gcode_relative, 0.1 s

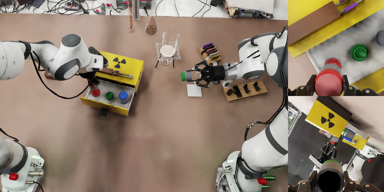R 400 -269 200, -11 99 -7, -86 -13 -49, 47. L 370 216 161, 5 -5 -100, -69 -72 0, 47. Camera -198 -30 1184, 44 -1 -90, 2 -100 2

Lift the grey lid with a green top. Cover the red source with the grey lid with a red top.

T1 G91 G1 X-0.3 Y10.2 Z1.8 A1.3 B0.1 C-1.3 S6.6
T2 G91 G1 X0.0 Y0.0 Z0.0 A0.0 B0.0 C0.0 S5.9
